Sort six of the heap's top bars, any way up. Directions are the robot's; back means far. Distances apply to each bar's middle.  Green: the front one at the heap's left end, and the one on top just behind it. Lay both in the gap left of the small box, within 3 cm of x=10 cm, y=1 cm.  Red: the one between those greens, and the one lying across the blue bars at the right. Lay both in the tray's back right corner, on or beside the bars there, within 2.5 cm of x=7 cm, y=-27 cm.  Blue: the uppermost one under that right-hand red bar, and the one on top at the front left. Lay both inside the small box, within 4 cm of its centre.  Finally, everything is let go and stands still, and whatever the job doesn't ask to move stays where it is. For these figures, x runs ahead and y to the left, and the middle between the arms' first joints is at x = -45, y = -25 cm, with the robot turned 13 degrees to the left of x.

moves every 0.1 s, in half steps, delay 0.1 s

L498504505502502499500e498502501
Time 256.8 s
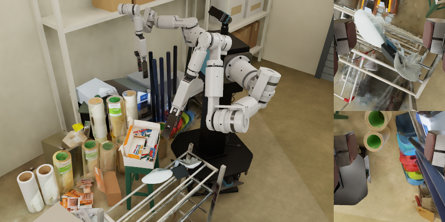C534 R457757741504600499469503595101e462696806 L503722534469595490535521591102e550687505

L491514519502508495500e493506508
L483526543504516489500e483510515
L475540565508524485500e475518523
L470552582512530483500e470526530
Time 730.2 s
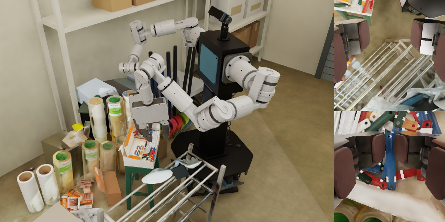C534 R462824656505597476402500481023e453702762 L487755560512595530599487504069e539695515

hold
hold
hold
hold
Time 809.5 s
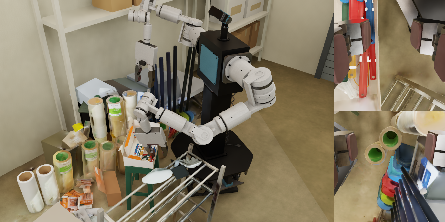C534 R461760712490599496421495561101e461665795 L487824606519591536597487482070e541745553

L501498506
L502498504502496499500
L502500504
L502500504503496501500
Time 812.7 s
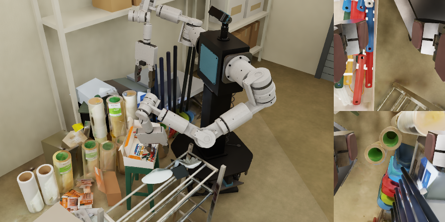C534 R461760712490599496421495561101e461665795 L488823609517590541598487488073e544747552

hold
hold
hold
hold
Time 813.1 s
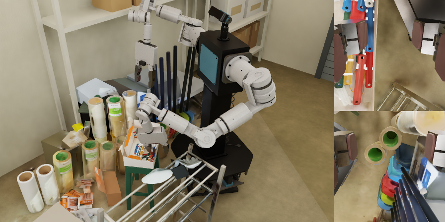C534 R461760712490599496421495561101e461665795 L488823609517590541598487488073e544747552

hold
hold
hold
hold
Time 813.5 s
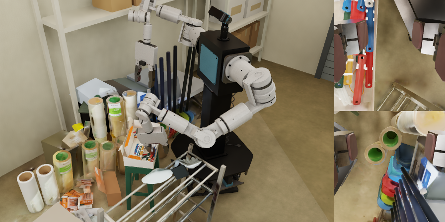C534 R461760712490599496421495561101e461665795 L488823609517590541598487488072e544747552

hold
hold
hold
hold
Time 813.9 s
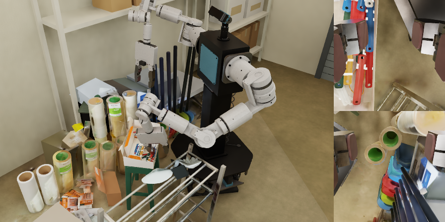C534 R461760712490599496421495561101e461665795 L488823609517590541598487488071e544747552

hold
hold
hold
hold
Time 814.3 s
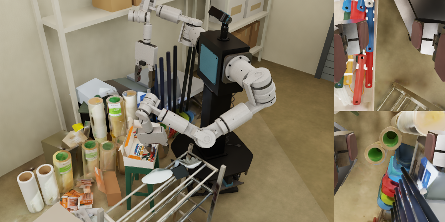C534 R461760712490599496421495561101e461665795 L488823609517590541598487488070e544747552

hold
hold
hold
hold
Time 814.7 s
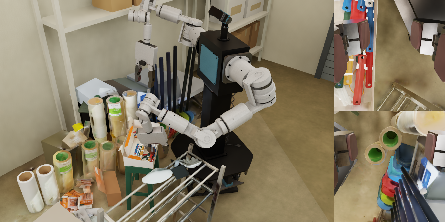C534 R461760712490599496421495561101e461665795 L488823609517590541598487488070e544747552

hold
hold
hold
hold
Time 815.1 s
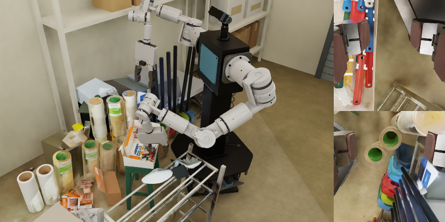C534 R461760712490599496421495561101e461665795 L488823609517590541598487488071e544747552

hold
hold
hold
hold
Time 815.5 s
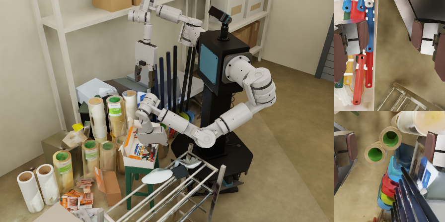C534 R461760712490599496421495561101e461665795 L488823609517590541598487488072e544747552

hold
hold
hold
hold
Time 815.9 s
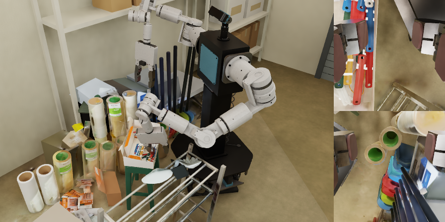C534 R461760712490599496421495561101e461665795 L488823609517590541598487488073e544747552

hold
hold
hold
hold
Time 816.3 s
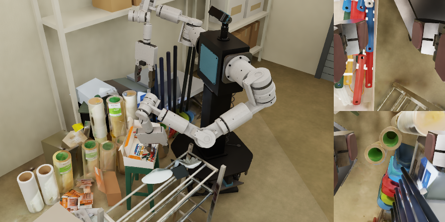C534 R461760712490599496421495561101e461665795 L488823609517590541598487488071e544747552

hold
hold
hold
L499502494
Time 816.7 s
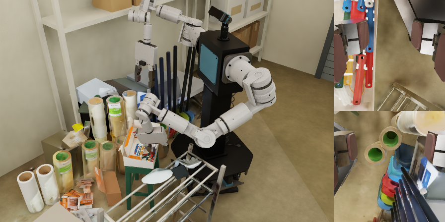C534 R461760712490599496421495561101e461665795 L488823609517590541598487488069e544747552

L499500487
L499500487
L499502487498500501500
L499500487
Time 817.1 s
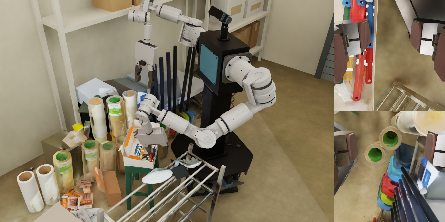C534 R461760712490599496421495561101e461665795 L487823607517590541598487489070e544747551

L499500489
L498500492498502501500
L498500492
L499500494
